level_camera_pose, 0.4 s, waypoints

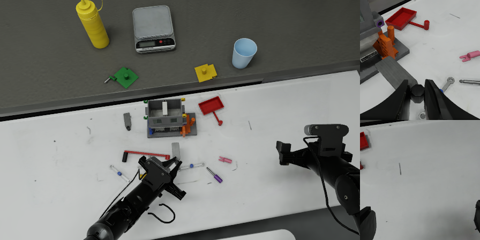R 315 594 173, 0 80 61, 100 0 0, 98. L -14 697 148, 55 51 67, 76 2 -65, 13. Camera 794, 0 92 38, 100 0 0
R579649293500580561600500500098 L496674287555551567576502435013

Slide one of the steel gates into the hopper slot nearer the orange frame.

R579649293500580560600500500099 L495682296557550565575501434000
